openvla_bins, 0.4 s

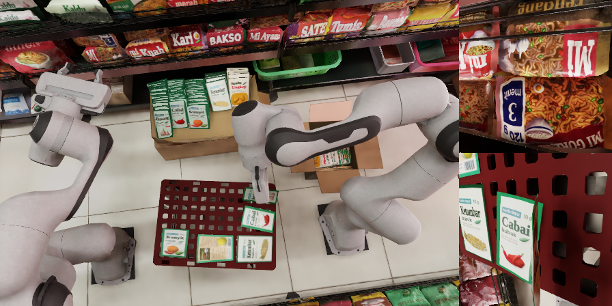R 106 109 897, 24 79 57, 6 -60 80, 2. L -421 -239 853, 25 -93 26, -97 -23 10, 77. Camera 1273, 0 -28 -96

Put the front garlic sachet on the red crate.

128 131 134 129 129 128 0 128 128 128 129 127 128 255
